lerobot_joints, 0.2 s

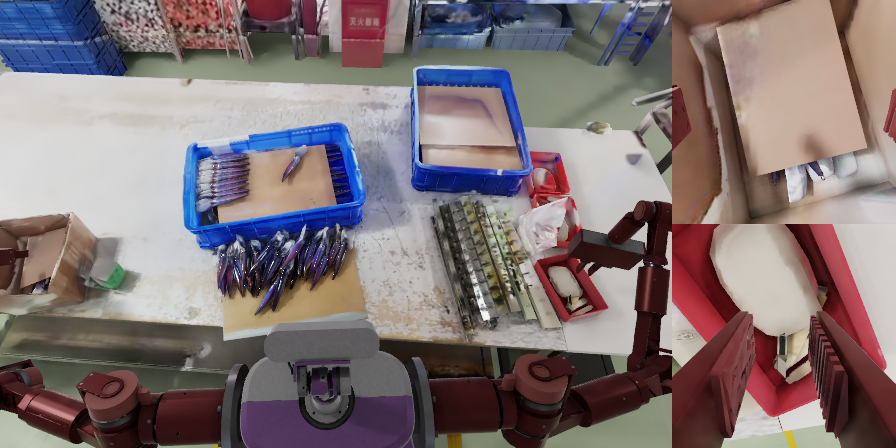R joints 154 -16 -122 -68 69 117 4, 412 -769 122, 0 -1 -100, -33 -94 1, 24. L joints 28 21 -60 -47 -79 78 35, 504 944 197, 57 -3 -82, -8 -100 -1, 87. Camera -144 -26 1221, 57 0 -82, -3 -100 -2
{"right_j1.pos": 154.0, "right_j2.pos": -15.6, "right_j3.pos": -122.2, "right_j4.pos": -68.1, "right_j5.pos": 69.4, "right_j6.pos": 116.8, "right_j7.pos": 4.2, "right_grip.pos": 26, "left_j1.pos": 27.5, "left_j2.pos": 20.8, "left_j3.pos": -60.3, "left_j4.pos": -47.2, "left_j5.pos": -78.5, "left_j6.pos": 78.1, "left_j7.pos": 35.5, "left_grip.pos": 95}

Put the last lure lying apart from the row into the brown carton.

{"right_j1.pos": 154.0, "right_j2.pos": -15.6, "right_j3.pos": -122.2, "right_j4.pos": -68.1, "right_j5.pos": 69.4, "right_j6.pos": 116.8, "right_j7.pos": 4.2, "right_grip.pos": 26, "left_j1.pos": 16.6, "left_j2.pos": 22.3, "left_j3.pos": -60.1, "left_j4.pos": -39.7, "left_j5.pos": -78.8, "left_j6.pos": 84.8, "left_j7.pos": 47.6, "left_grip.pos": 97}
